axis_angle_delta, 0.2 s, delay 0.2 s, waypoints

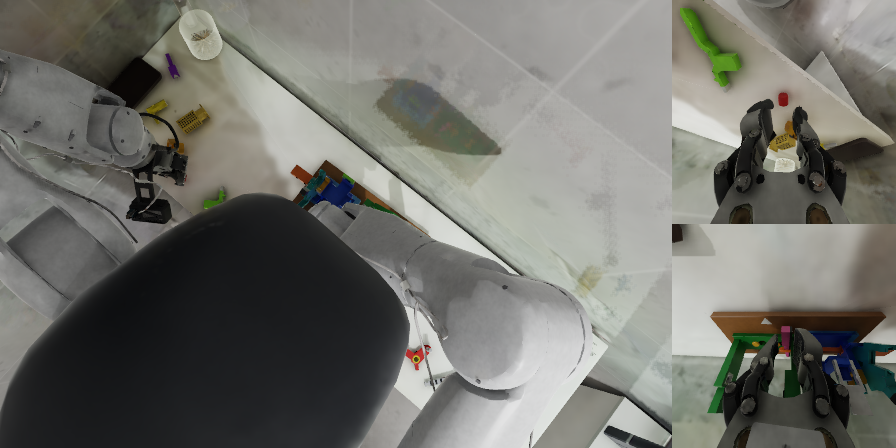R 275 30 59, 15 -1 -99, -5 100 -2, 20. L 157 398 43, 9 -9 -99, -56 82 -12, 24. Camera 156 -38 994, 14 12 -98, 65 -76 0

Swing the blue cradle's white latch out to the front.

right position: -0.1 2.8 7.6; rotation: 0.61 0.30 -0.73 18.9; gripper: 0.5
left position: 0.0 0.0 0.0; rotation: 0.18 0.85 -0.50 0.1; gripper: 2.4
